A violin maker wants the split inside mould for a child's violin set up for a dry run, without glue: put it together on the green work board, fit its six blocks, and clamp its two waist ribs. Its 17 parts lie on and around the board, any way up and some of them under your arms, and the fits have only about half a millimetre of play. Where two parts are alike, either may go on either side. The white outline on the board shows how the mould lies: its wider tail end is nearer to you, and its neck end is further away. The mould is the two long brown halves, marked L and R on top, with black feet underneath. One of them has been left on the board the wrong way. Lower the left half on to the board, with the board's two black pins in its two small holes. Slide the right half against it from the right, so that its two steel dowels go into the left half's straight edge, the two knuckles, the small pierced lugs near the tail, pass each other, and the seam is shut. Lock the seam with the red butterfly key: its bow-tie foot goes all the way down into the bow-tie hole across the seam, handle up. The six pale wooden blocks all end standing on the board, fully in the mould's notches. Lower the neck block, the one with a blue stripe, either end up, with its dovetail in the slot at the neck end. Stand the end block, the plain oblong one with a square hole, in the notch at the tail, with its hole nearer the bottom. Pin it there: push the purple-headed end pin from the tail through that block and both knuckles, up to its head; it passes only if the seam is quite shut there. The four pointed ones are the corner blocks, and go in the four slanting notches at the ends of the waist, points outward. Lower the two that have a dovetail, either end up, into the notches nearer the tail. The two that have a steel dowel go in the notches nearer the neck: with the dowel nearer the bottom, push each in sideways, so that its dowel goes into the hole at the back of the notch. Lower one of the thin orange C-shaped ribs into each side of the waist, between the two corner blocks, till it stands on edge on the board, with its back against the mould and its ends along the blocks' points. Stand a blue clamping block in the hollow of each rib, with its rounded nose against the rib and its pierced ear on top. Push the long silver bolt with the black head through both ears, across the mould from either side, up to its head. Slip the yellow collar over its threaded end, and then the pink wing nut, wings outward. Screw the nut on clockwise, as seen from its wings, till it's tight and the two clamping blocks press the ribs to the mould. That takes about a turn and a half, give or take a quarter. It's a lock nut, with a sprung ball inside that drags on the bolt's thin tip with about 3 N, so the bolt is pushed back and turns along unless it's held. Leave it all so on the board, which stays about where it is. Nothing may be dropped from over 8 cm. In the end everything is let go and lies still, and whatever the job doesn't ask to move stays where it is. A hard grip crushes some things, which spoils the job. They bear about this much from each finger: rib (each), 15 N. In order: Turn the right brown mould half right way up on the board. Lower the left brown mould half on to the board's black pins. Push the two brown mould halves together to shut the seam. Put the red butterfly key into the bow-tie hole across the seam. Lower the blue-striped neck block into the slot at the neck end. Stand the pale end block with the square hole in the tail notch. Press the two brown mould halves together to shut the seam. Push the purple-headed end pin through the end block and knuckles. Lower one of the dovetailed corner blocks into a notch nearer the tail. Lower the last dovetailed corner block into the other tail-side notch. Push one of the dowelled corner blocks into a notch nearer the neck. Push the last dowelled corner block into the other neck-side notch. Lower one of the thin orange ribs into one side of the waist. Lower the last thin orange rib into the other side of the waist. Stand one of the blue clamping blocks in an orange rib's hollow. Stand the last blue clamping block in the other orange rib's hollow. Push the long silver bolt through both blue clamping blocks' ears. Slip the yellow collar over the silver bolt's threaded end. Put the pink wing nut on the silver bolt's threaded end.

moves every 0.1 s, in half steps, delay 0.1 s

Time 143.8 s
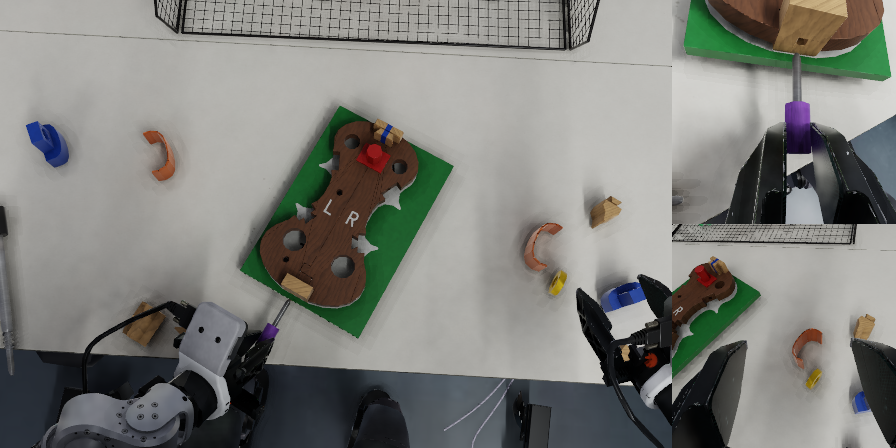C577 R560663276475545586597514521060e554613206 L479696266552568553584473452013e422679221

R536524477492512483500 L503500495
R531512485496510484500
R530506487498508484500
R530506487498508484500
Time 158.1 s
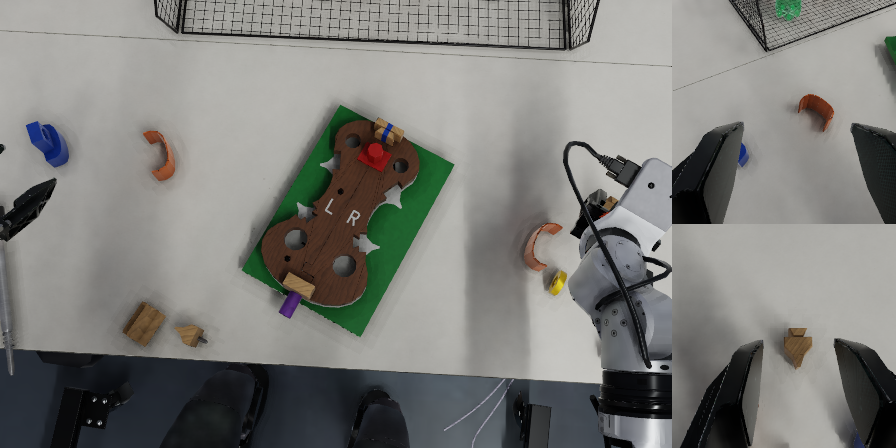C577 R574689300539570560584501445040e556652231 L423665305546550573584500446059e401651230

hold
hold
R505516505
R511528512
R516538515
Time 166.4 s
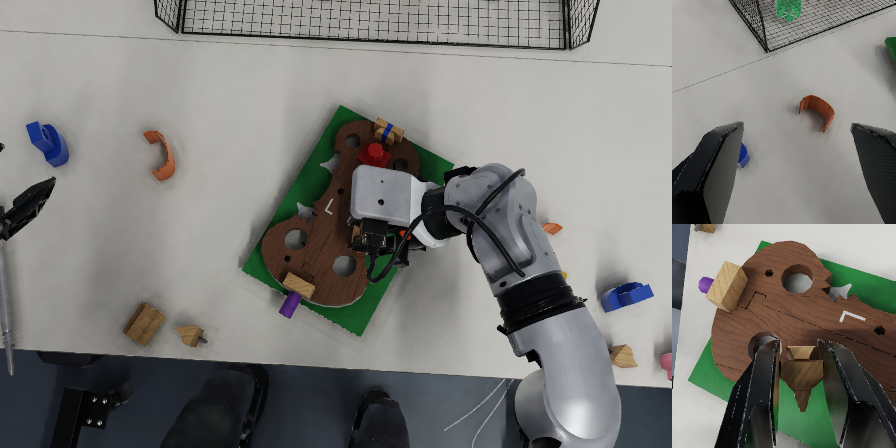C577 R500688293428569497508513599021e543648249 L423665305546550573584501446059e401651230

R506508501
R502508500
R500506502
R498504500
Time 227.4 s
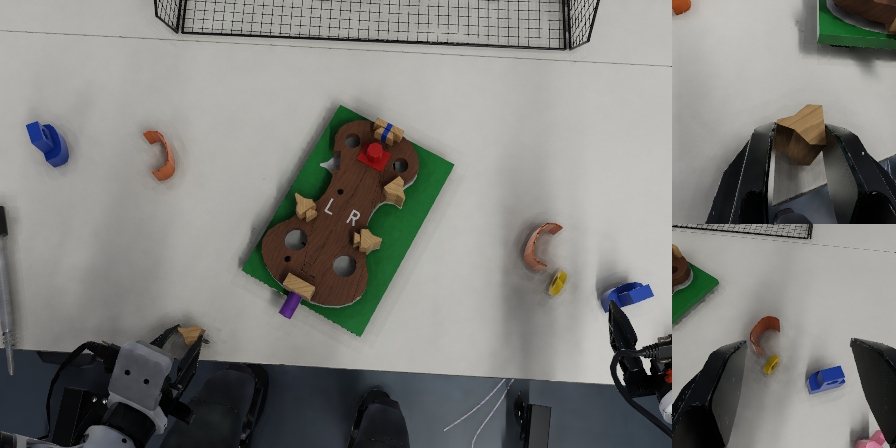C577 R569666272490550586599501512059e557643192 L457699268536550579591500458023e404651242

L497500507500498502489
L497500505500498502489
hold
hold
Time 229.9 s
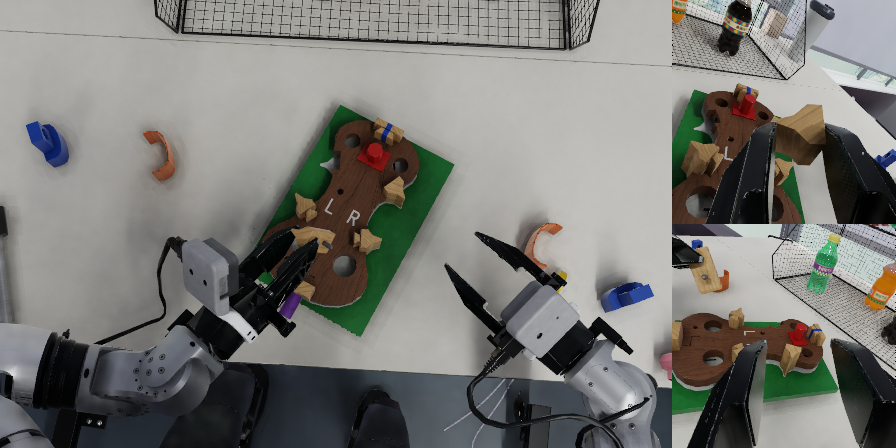C577 R523665285429513570565473571037e555661206 L493666289567506574566450444023e417658257

R445504509514474497500 L520470522505500485490
R444502507514474497500 L505480513504498493490
R443500509514474499500 L504482507505500495490
R460502503508482498500 L502482508505500495490
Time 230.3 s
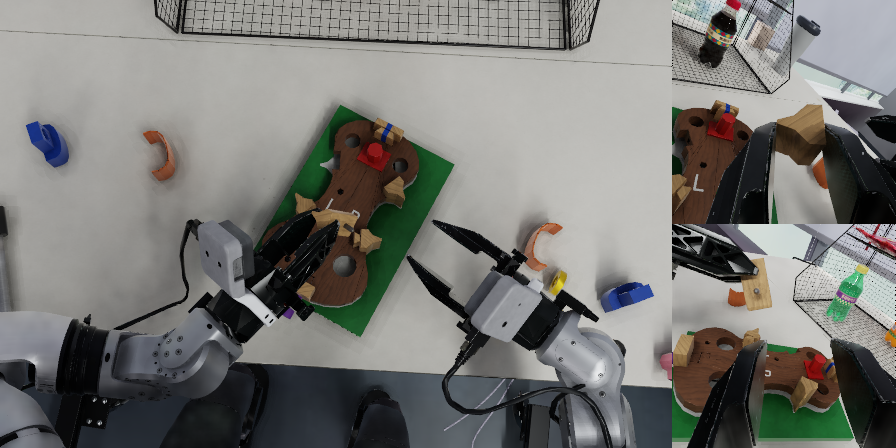C577 R515665287420509560554466577037e553664213 L495664292567503574564447444023e420659259

R466500504508484498500 L501482506505500495490
R468498503508484498500 L501482506505498495490
R466496504508484500500 L501488504
R472496502508486500500 L501492504
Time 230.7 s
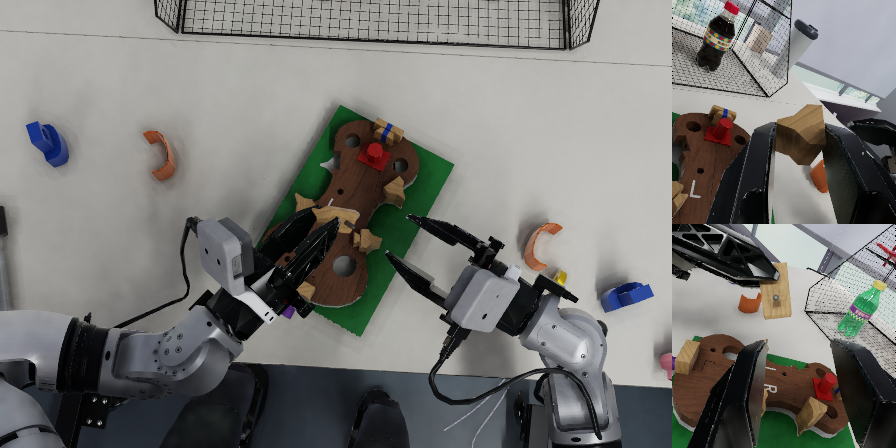C577 R511666288417508555549463579037e552666217 L496663292567501574563447443023e420659260

R472496502508488500500 L500494502
R474494502506488501500 L502496500
R471494501506488501500 L501498498
R475494500506490501500
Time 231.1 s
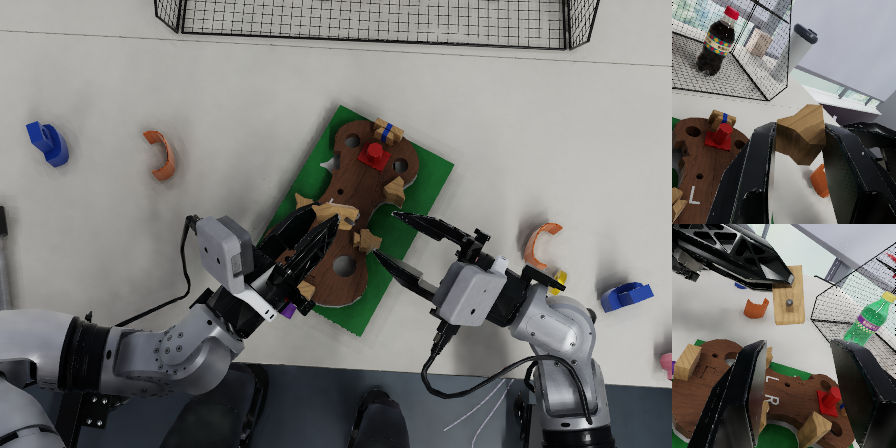C577 R507666289414507550544460580037e551667219 L496662292567500574563447443023e420659260

R479494499504492501500
R485492499504494501500
R487492499502494501500
R487492499
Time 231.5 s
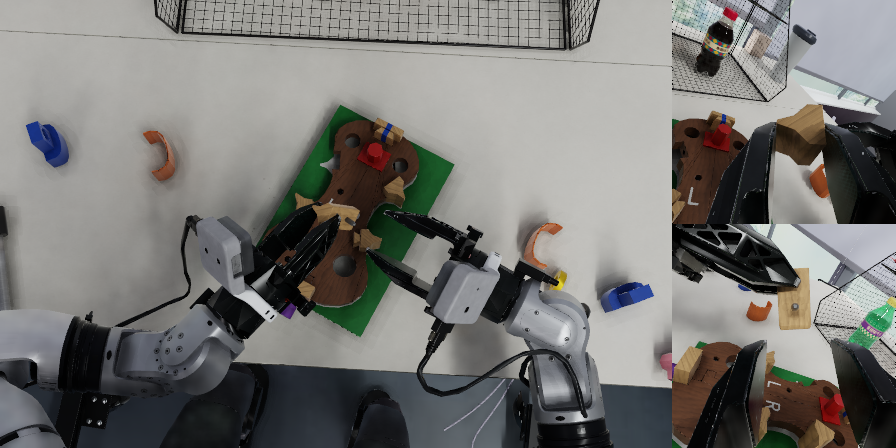C577 R506666289413506549542459581037e550667221 L496662292567499574563447443023e420659260

R487492499
R489490498
R491492498
R493494497
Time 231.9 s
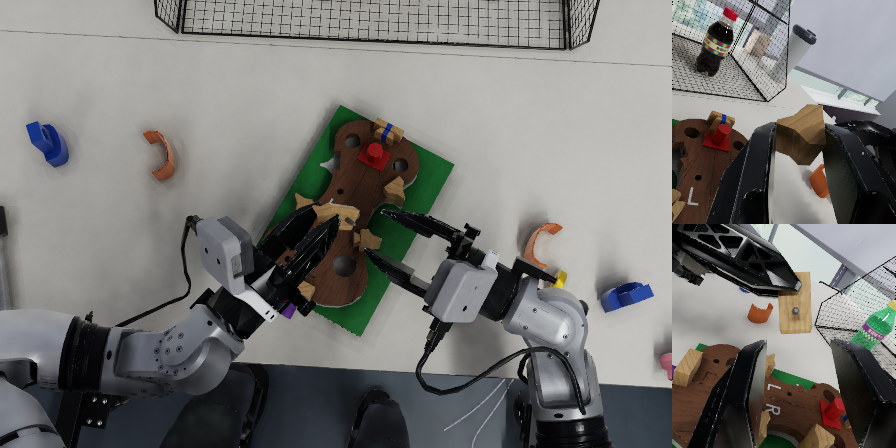C577 R506666289412506548541458581037e550667221 L496662292567499574563447443023e420659260

R496496499
hold
hold
hold
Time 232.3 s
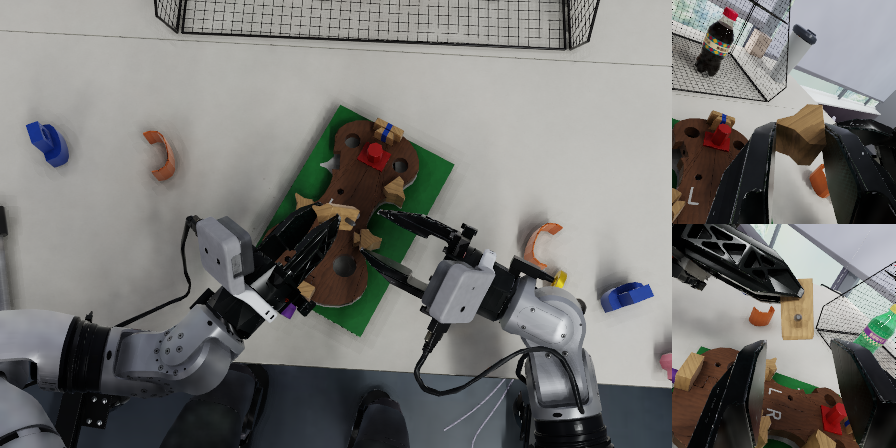C577 R505665289412505547541458581037e549668222 L496662292567499574563447443023e420659260

hold
R486500509502498501500
R475502516503496503500
R475506516
R480510513
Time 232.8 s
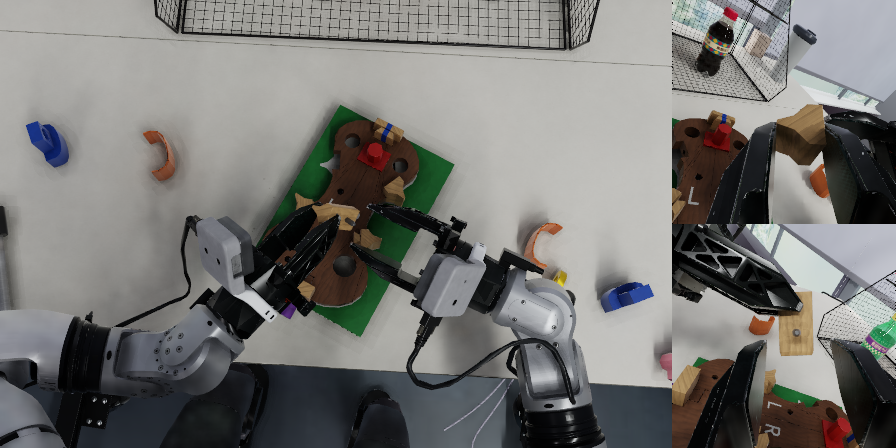C577 R501665291411502545540458582037e548668224 L496662292567499574563447443023e420659260

R484508510
R484506510
R486506509
R490506509
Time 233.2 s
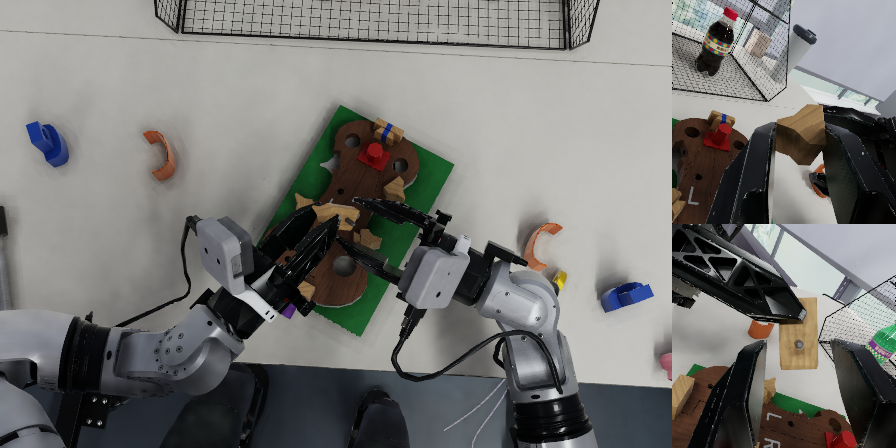C577 R498665292411502545540458582037e547669226 L496662292567499574563447443023e420659260

R490506509
R488506509501500498500
R488506509
R493506506501500498473
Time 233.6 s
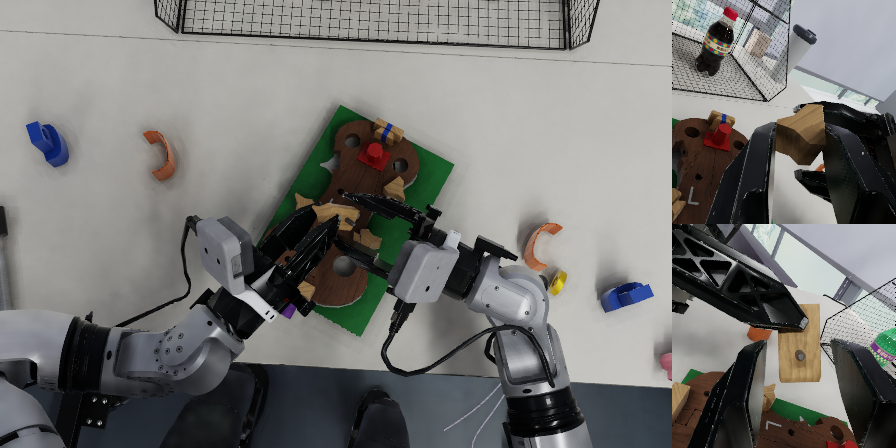C577 R497665293410502544540458582037e546669227 L496662292567499574563447443023e420659260

R497504503501502498473
R499502502501502498484
R499502502501502498489
R500502502501500498489
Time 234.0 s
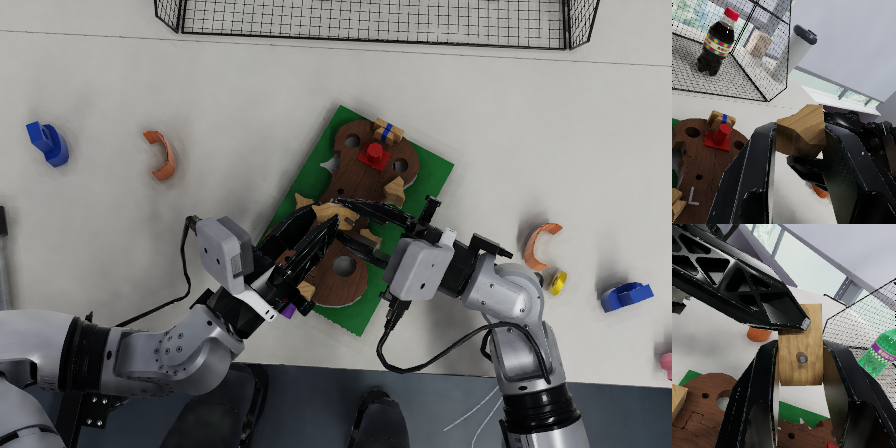C577 R496665294410502545539458582021e545669228 L496662293567499574563447443023e420659260

R500502502501500498489
hold
hold
hold
hold
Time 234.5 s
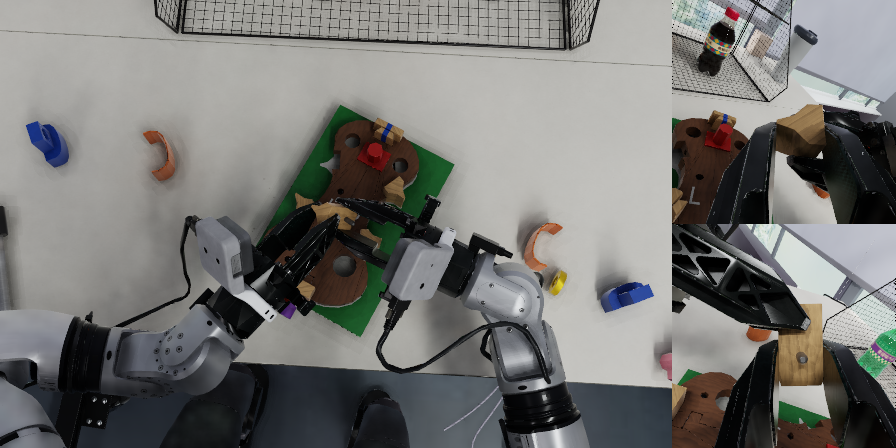C577 R496665294410503544539457581021e545669228 L495662293567500574563447443023e420659260

L502498500500502500514
L502498500500502500513
L500500500500500500509
L497502505
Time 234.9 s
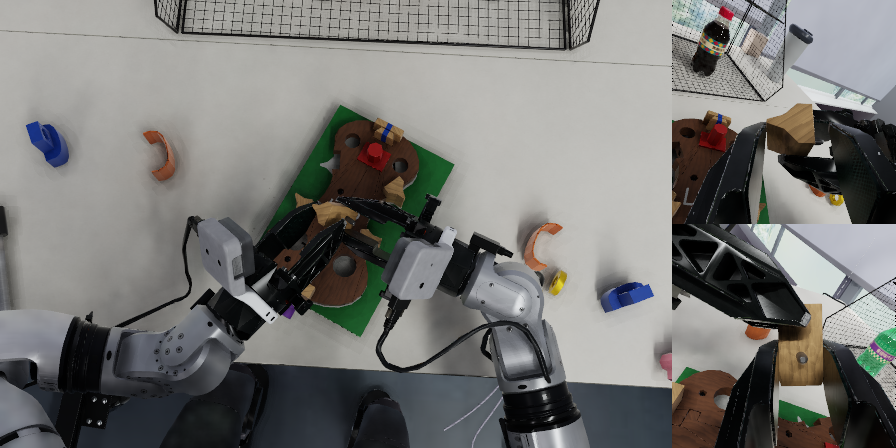C577 R496666294411503545539457581021e545669228 L496662292568499573562447442034e420659260

L497502505
hold
L487500489
L476500475
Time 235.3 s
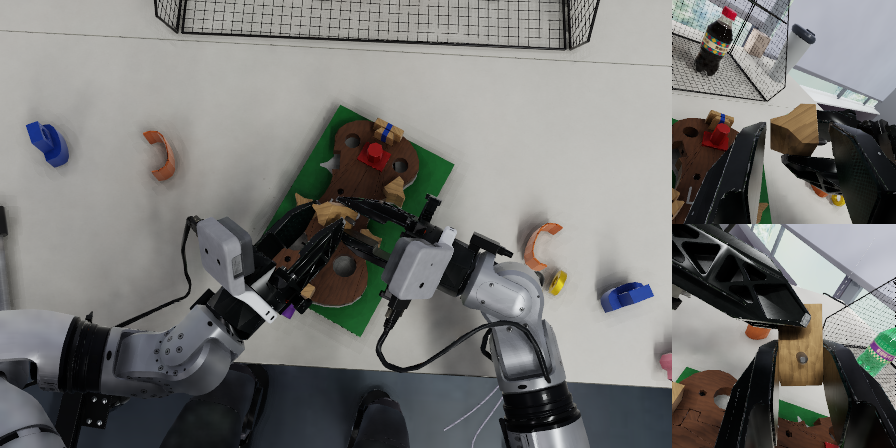C577 R496666294411503545539457581021e545669228 L495662292567500574563447443034e419659259

L469498462
L468496460
R524496505502506501490 L495490479499510506500
R545496510507510503490 L520486497499516513500
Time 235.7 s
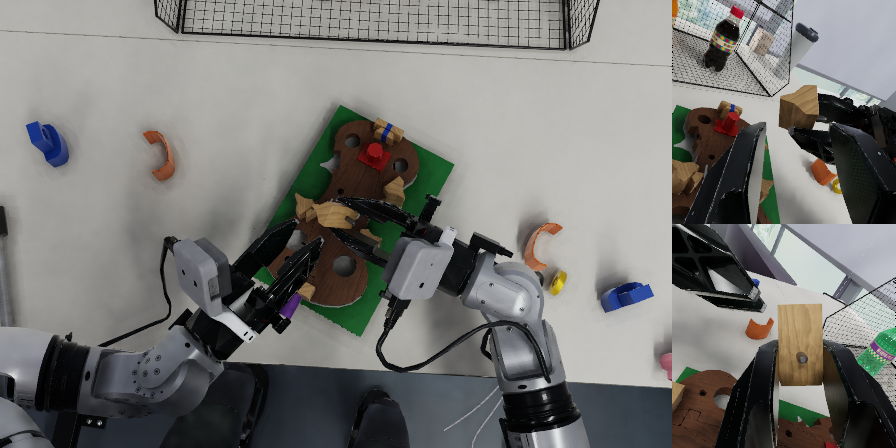C577 R496666294411503545539457581021e545669228 L490662288567500574563447443034e416658256

R543496510506510501490 L525492502495514514500
R546496512508510500490 L520504506493512514500
R543496510508510500490 L518500506494512512500
R545496510508512500490 L521496510494512512500
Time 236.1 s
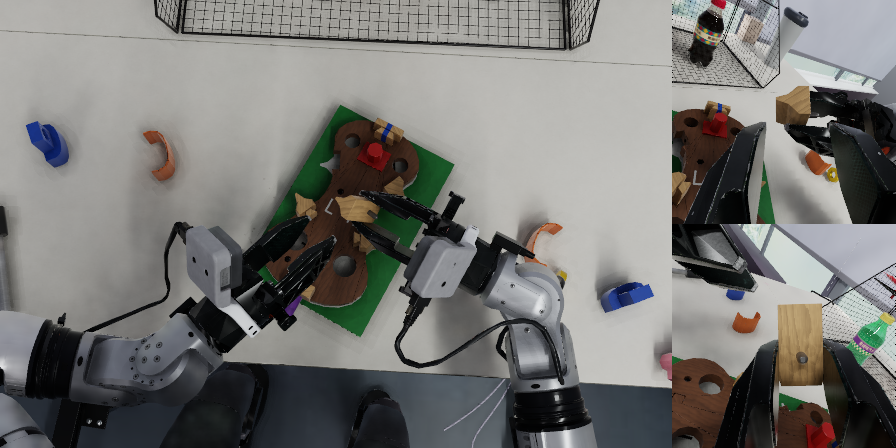C577 R503665296413501550544454577021e546669227 L495660288574506567561452437034e416652260

R539496507506510501490 L516500509494508512500
R528498506504508499490 L510502508496504509500
R517500502 L508502508497504507500
R510500500 L511498510497506507500
